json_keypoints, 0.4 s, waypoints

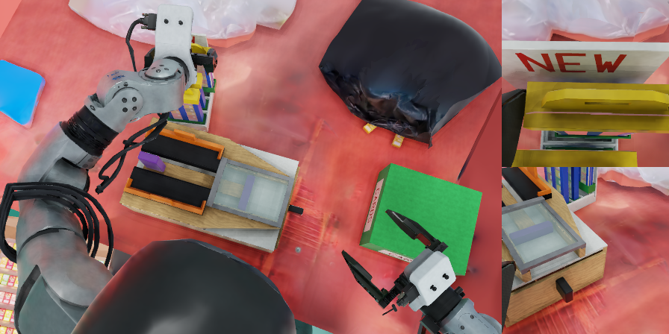R 235 -128 201, 36 90 -25, 93 -37 0, 81. L 383 256 163, 68 25 -69, 35 -94 0, 74. Camera 115 -1 788, 22 11 -97, 46 -89 0
{"right": {"points": [191.6, -235.6, 231.3, 188.4, -109.1, 201.0, 281.7, -146.7, 201.2]}, "left": {"points": [300.6, 225.6, 245.7, 398.9, 212.1, 163.5, 366.2, 300.0, 163.4]}}

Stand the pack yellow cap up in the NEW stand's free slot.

{"right": {"points": [191.7, -235.6, 231.3, 187.9, -108.8, 201.1, 282.4, -146.8, 201.3]}, "left": {"points": [296.6, 237.7, 245.9, 393.1, 228.7, 163.7, 363.4, 306.9, 162.8]}}
